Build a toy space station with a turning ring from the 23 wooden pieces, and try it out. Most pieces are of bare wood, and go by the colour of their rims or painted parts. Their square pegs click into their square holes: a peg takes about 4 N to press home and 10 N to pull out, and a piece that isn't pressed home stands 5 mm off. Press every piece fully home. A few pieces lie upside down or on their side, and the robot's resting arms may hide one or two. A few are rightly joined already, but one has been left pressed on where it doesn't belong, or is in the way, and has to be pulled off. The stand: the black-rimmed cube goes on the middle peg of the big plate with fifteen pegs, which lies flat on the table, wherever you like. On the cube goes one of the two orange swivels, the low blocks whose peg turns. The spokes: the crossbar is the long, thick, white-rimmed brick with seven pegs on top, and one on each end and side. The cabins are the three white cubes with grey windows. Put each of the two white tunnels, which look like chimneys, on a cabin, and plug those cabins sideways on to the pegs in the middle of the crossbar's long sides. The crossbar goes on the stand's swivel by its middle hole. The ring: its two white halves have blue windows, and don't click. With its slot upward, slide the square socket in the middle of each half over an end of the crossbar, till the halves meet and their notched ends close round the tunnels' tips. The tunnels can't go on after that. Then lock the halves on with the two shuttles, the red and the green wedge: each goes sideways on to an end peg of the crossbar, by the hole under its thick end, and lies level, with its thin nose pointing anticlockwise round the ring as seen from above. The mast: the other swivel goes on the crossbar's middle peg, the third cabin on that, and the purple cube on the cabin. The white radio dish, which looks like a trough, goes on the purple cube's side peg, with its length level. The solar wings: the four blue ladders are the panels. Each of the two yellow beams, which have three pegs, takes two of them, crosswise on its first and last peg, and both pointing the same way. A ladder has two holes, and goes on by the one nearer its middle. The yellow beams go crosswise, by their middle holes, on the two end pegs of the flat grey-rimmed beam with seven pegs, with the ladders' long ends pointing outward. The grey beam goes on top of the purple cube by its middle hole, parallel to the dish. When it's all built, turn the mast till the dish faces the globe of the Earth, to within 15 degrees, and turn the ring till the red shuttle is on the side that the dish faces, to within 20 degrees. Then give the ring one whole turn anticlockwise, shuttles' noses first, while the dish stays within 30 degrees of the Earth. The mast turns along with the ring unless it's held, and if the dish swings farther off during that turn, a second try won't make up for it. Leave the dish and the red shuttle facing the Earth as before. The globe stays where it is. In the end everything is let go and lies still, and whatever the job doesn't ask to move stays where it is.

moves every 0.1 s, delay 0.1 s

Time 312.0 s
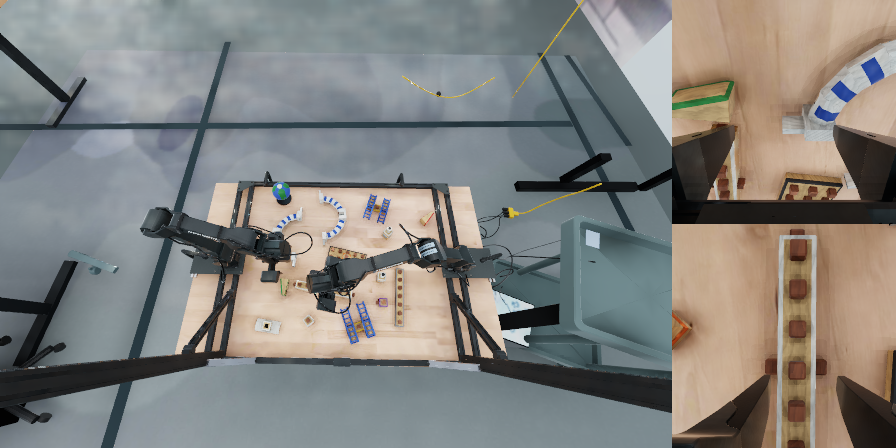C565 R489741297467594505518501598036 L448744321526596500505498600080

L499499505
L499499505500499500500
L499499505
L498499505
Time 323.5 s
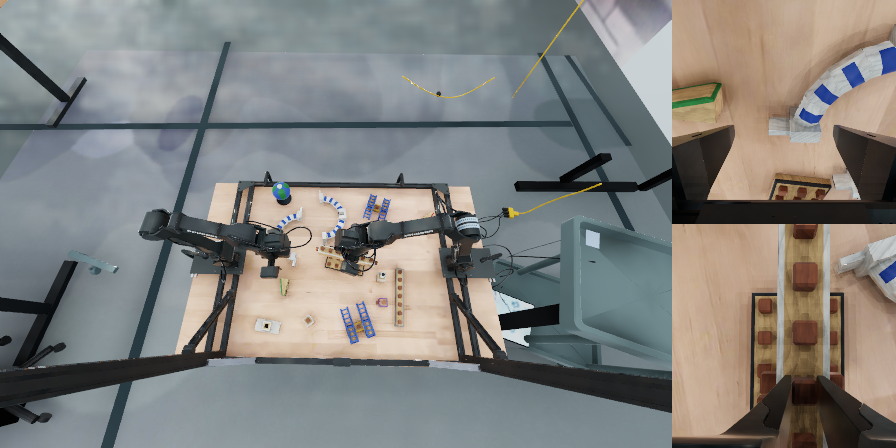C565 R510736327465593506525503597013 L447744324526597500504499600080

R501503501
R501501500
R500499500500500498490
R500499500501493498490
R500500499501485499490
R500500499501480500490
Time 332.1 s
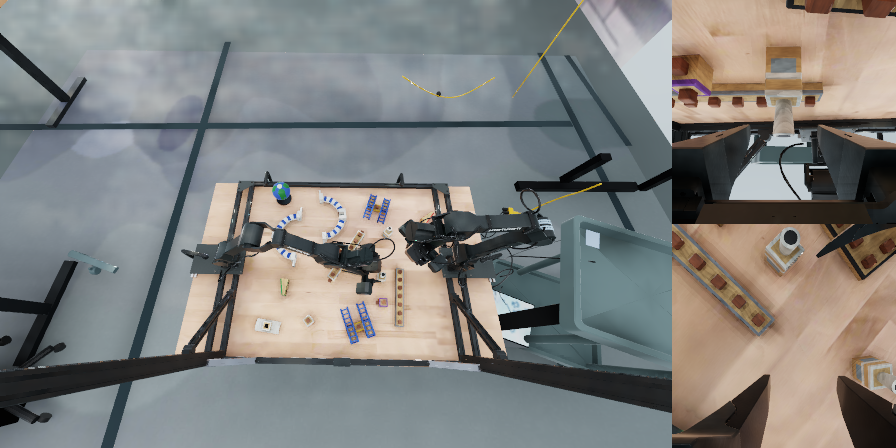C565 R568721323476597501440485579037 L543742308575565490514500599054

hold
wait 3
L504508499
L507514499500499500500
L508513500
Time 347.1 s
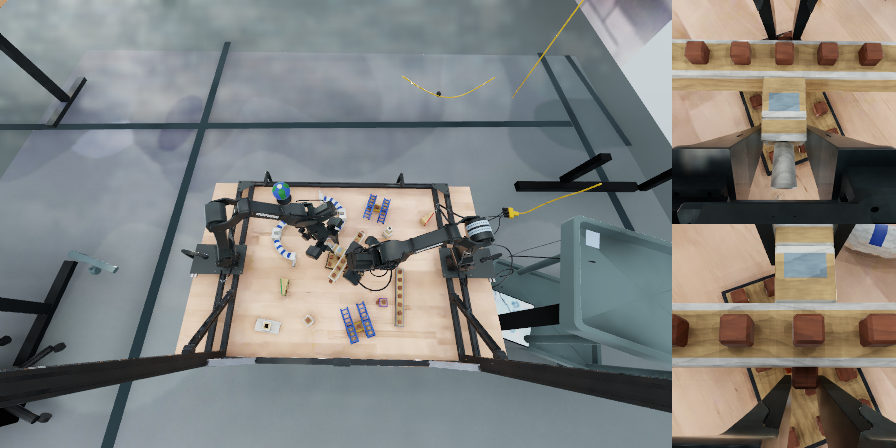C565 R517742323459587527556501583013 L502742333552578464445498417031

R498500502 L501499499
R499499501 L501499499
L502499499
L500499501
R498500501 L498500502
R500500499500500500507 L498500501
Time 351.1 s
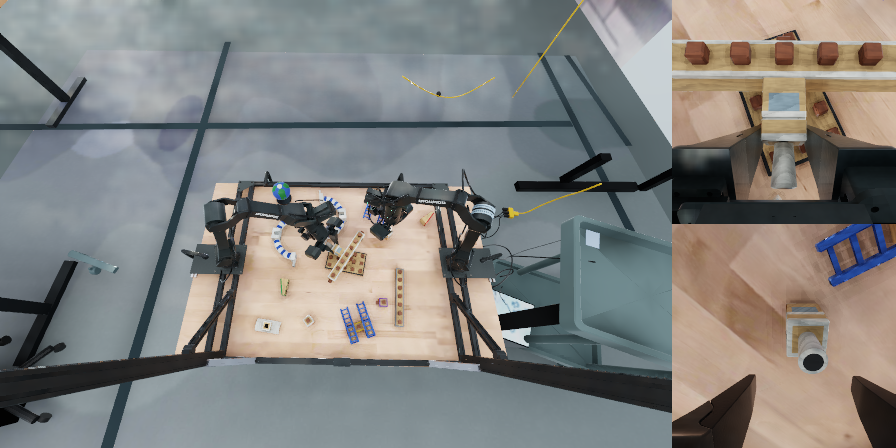C565 R556738353510599492573498568053 L501742333552577463444498417031

R499506503
R500505502499501499500
R500505502
R500504503498501499500
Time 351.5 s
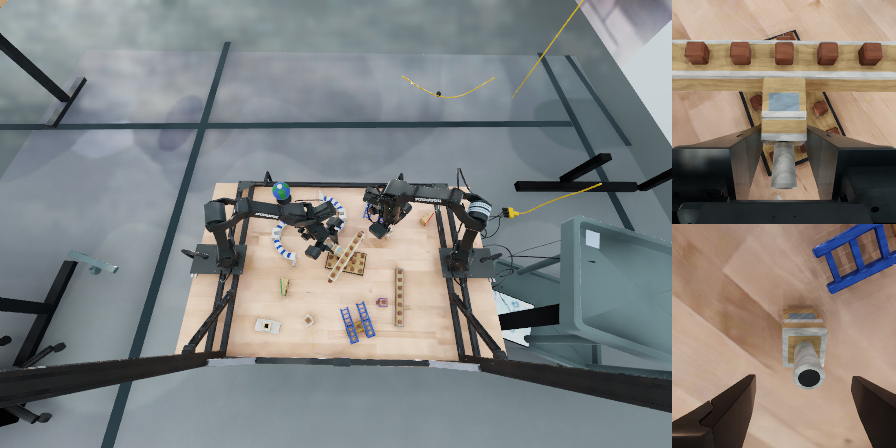C565 R556741355511599489573499568053 L501742333552577463444498417031

R500504503
R500504502
R499502500
hold
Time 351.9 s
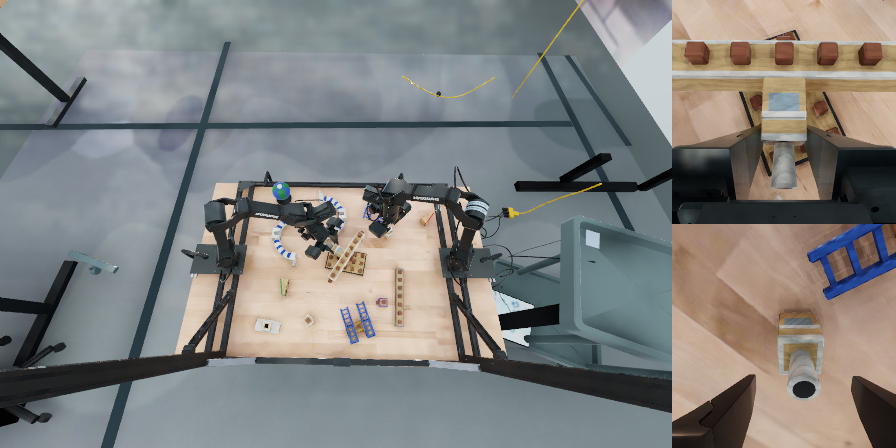C565 R556742356511599488574500567053 L501742333552577463444498417031

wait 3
R500509500
R501515500499499500500
R501515500
R501512500
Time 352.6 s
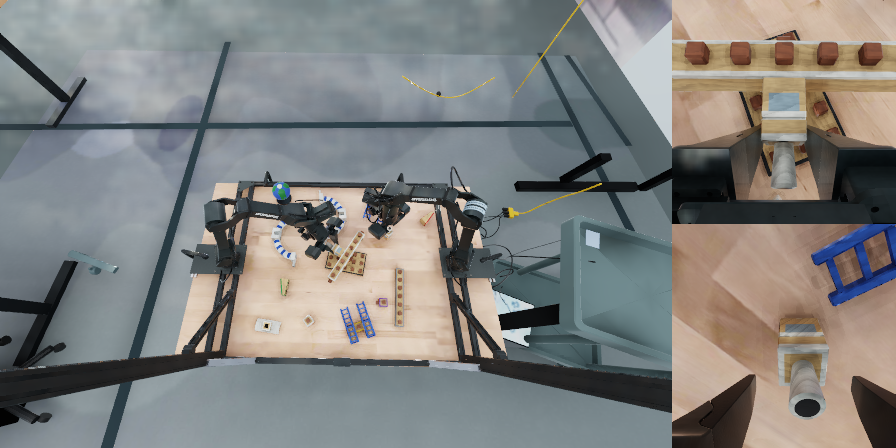C565 R556746356511599487574500568053 L501742333552577463444498417031

R501511500
R501510499
R500508500
R500505500
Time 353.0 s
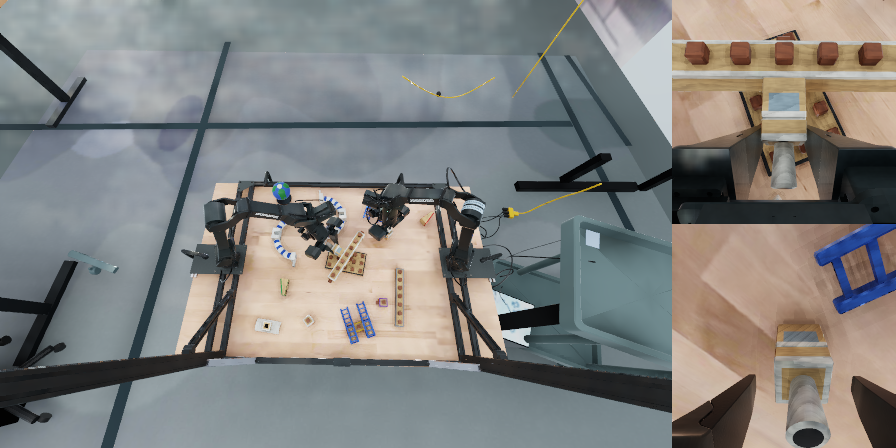C565 R557750355512598487573500568053 L501742333552577463444498417031

R500504500
R501505499
R501505499
R500504500
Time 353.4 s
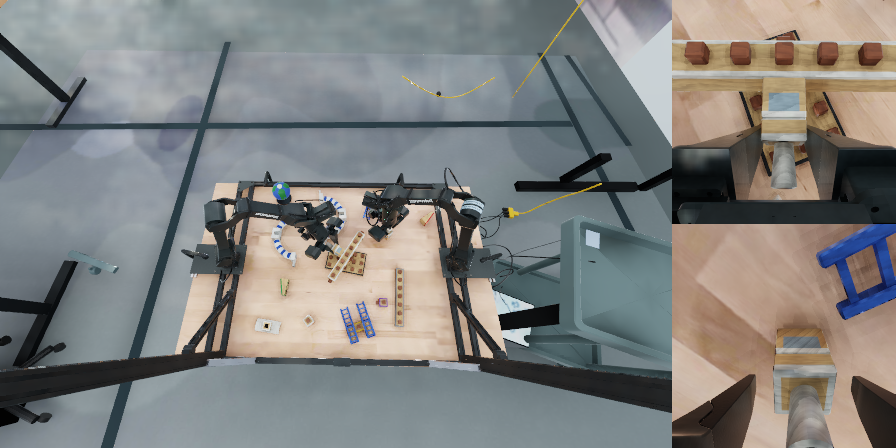C565 R557751355512598487573500568053 L501742333552577463444498417031

R500504500
R500503500
hold
R500500500500500500460
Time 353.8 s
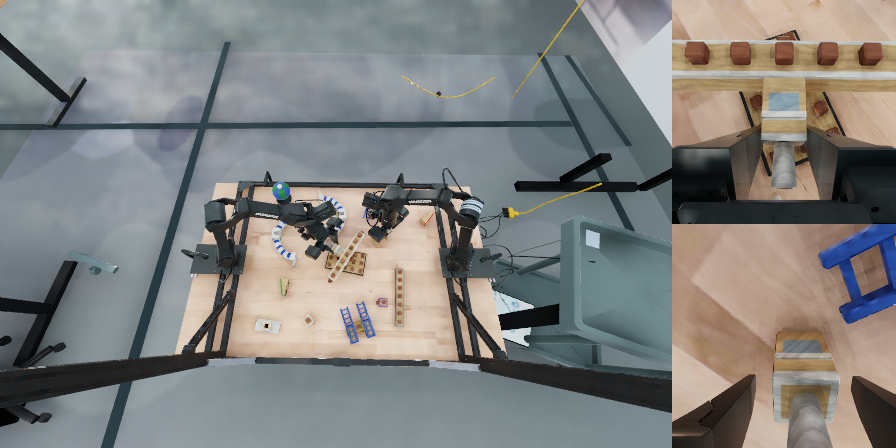C565 R557753355512598487573500568053 L501742333552577463444498417031

R500500500500500500460
R500500500500500500460
R500500500500500500470
R500500500500500500470
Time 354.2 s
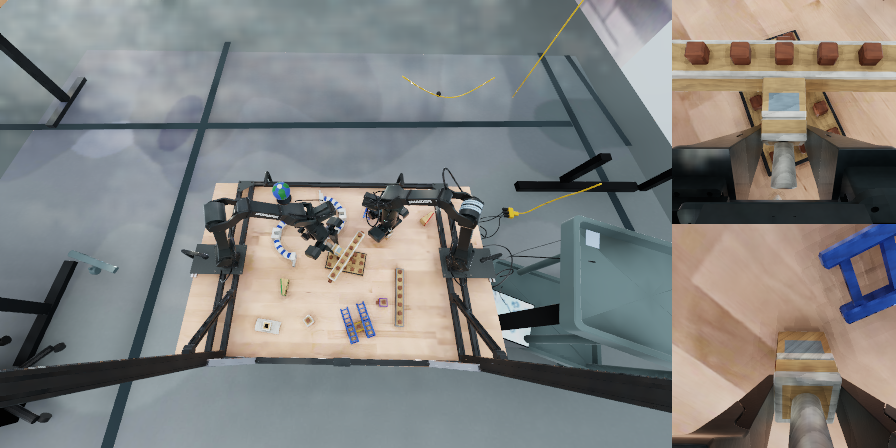C565 R557753355512598487573500568031 L501742333552577463444498417031

R500500500500500500470
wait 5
R500488499
R500476499
R500467492503498499490
R500465486506497498490
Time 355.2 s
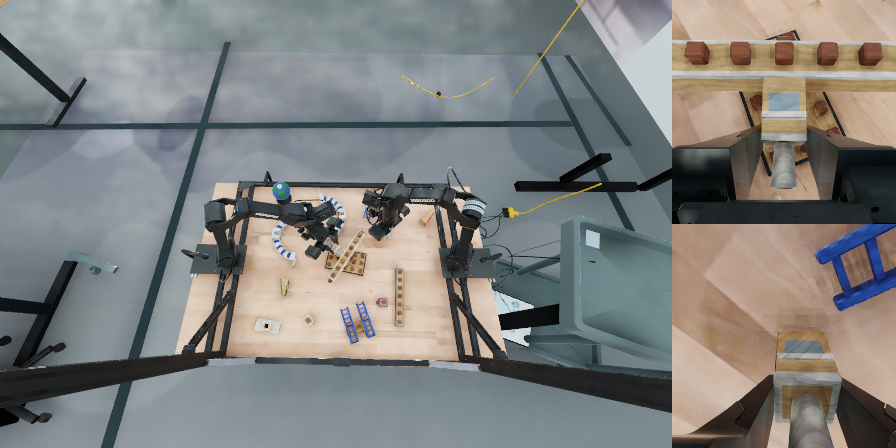C565 R557747355512598487573500568031 L501742333552577463444498417031

R498467479511494498490
R496470476515492499490
R491477477516491502490
R488481480516491504490
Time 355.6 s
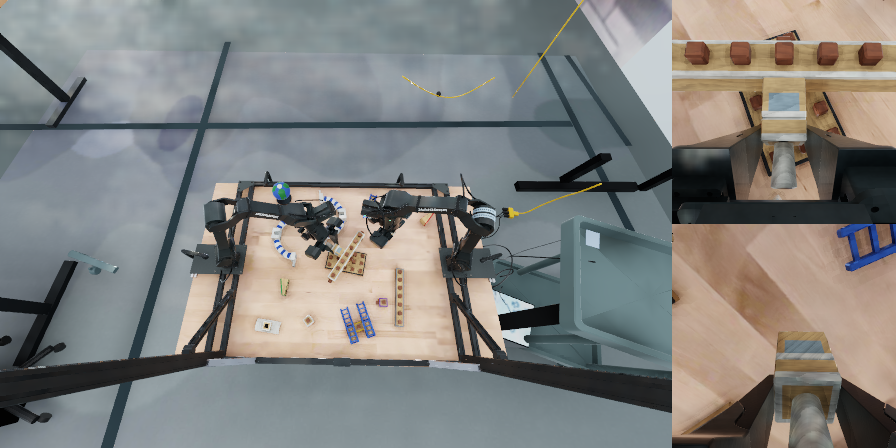C565 R555734346514599504566487574031 L501742333552577463444498417031

R485486482516491507490
R481489482515490509490
R478493481514491511490
R477494481513491512490
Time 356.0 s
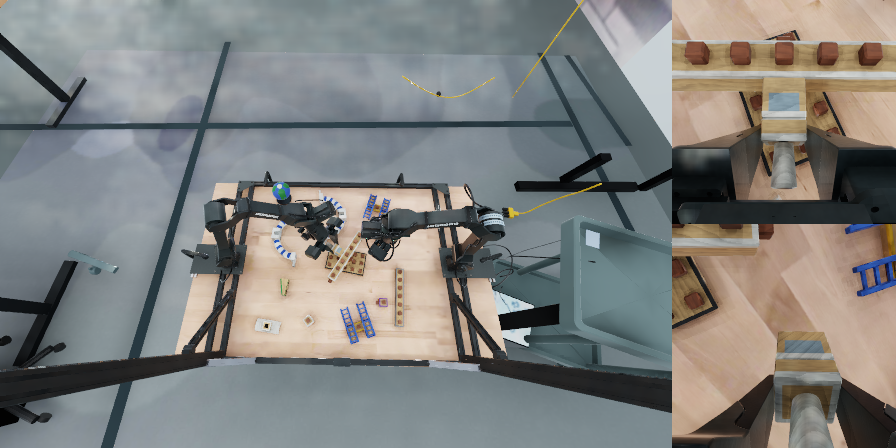C565 R548729339502596527558477578031 L501742333552577463444498417031

R475496480512491514490
R474497479511492515490
R474499478510493515490
R474499476509493516490
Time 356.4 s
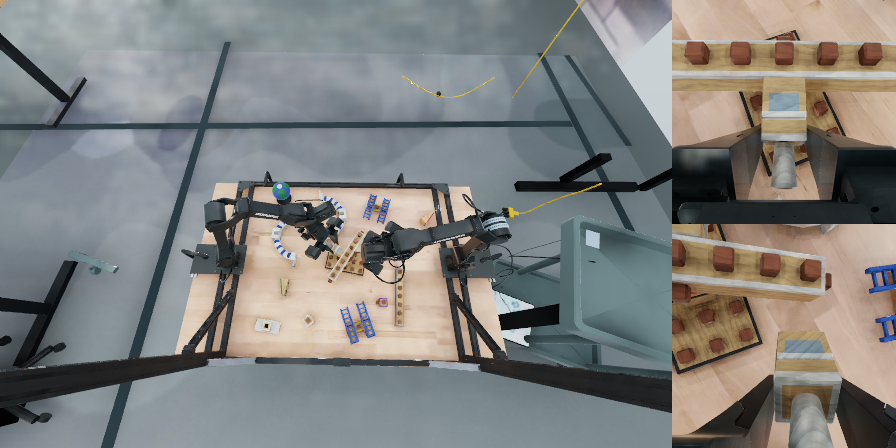C565 R538727331480589541552474581031 L501742333552577463444498417031

R475500475508492517490
R475501474507493517490
R476503473506494518490
R477503472505494518490
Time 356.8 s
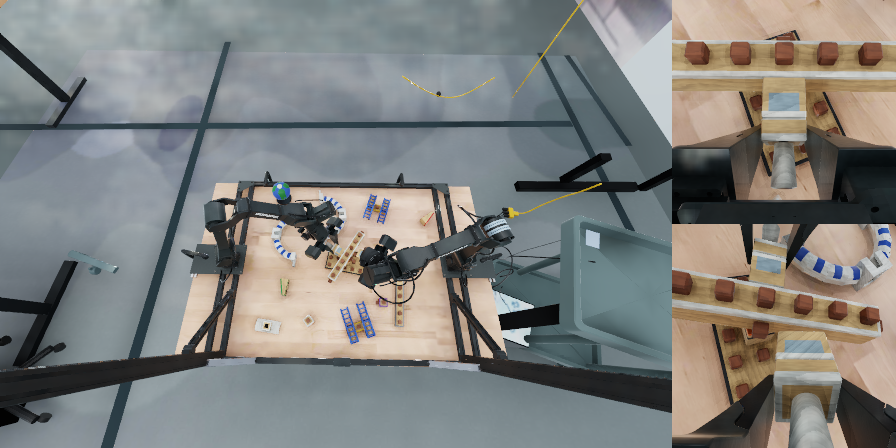C565 R527728321456577547549477584031 L501742333552577463444498417031

R481505473504494519490
R483506474504495519490
R487509477504496519490
R489510479503497519490
